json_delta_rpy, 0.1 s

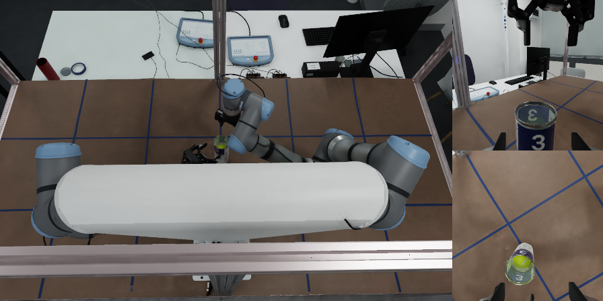R 468 -54 323, 0 -1 -100, -51 -86 0, 87. L 427 27 203, 68 -70 -22, -72 -70 0, 87. Camera -243 4 1575, 44 -2 -90, -3 -100 1

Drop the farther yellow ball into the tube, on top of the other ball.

{"right": {"position": {"x": 0.0, "y": -2.4, "z": 3.2}, "grip": 1.00}, "left": {"position": {"x": -2.7, "y": 2.7, "z": 3.6}, "grip": 1.00}}
